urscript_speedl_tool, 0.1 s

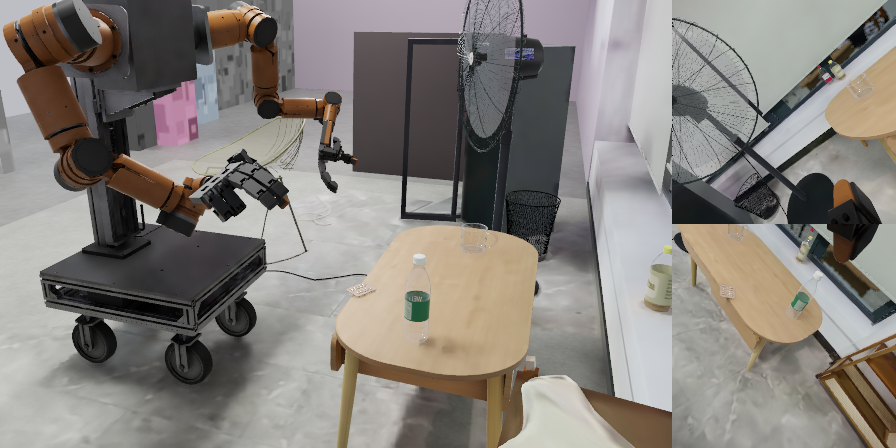R -135 423 1254, 78 63 4, 3 -11 99, 150, tips -94 -46 167, -184 -207 116, -161 -231 111, -37 -91 43, -19 -109 35. L 60 585 2283, 93 37 -2, -4 6 -100, 151, tips -94 46 167, -183 207 115, -159 232 111, -37 91 43, -18 109 35. Base. Camera 805, 0 34 94, 100 0 0

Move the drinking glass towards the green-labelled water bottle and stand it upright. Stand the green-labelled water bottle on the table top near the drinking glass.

speedl(in_tool([-0.213, 0.057, 0.072, -0.92, 0.06, -0.33]), a=5) # right
rq_move(0) # right
set_thumb([0.000, 0.000, 0.000]) # right
set_index([0.000, 0.000, 0.000]) # right
set_middle([0.000, 0.000, 0.000]) # right
set_ring([0.000, 0.000, 0.000]) # right
set_little([0.000, 0.000, 0.000]) # right
speedl(in_tool([0.000, 0.000, 0.000, 0.00, 0.00, 0.00]), a=5) # left
rq_move(0) # left
set_thumb([0.000, 0.000, 0.000]) # left
set_index([0.000, 0.000, 0.000]) # left
set_middle([0.000, 0.000, 0.000]) # left
set_ring([0.000, 0.000, 0.000]) # left
set_little([0.000, 0.000, 0.000]) # left
set_base([0.000, 0.000, 0.00])
